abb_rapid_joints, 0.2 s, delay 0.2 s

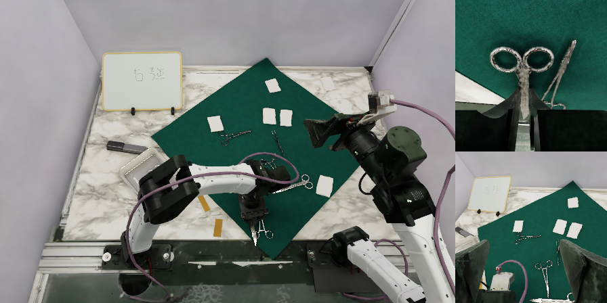R joints 19 38 56 -21 -5 16, 248 -193 363, 91 40 -6, 37 -88 -28, 88. L joints -68 115 80 -55 0 -77, 106 -41 15, -1 0 -100, 17 -99 0, 12. Camera -172 45 946, 49 -1 -87, -1 -100 1
T_ROB_R: MoveAbsJ [18.8,38.2,55.8,-20.6,-5.4,16.3], vmax, fine, tool0;
T_ROB_R: g_MoveTo 87.6;
T_ROB_L: MoveAbsJ [-68.1,115.2,80.1,-54.7,0.0,-76.9], vmax, fine, tool0;
T_ROB_L: g_MoveTo 11.7;

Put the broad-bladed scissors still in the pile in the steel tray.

T_ROB_L: MoveAbsJ [-68.3,112.1,90.6,-68.8,-0.6,-77.1], vmax, fine, tool0;
T_ROB_L: g_MoveTo 0.0;
